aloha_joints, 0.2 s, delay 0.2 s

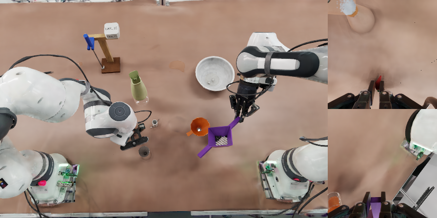R joints 18 -8 11 -150 26 106 71, 182 -308 172, -66 10 -75, -66 -56 50, 19. L joints -49 13 -16 -155 17 167 80, 156 162 22, 0 0 -100, -34 94 0, 9. Camera -82 9 1055, 33 0 -94, -1 -100 -1
[-0.855, 0.225, -0.272, -2.700, 0.293, 2.910, 1.391, 0.10, 0.309, -0.143, 0.198, -2.613, 0.447, 1.847, 1.237, 0.22]

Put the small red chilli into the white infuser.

[-0.806, 0.051, -0.395, -2.634, 0.171, 2.603, 1.463, 0.10, 0.309, -0.009, 0.203, -2.495, 0.405, 1.762, 1.333, 0.00]
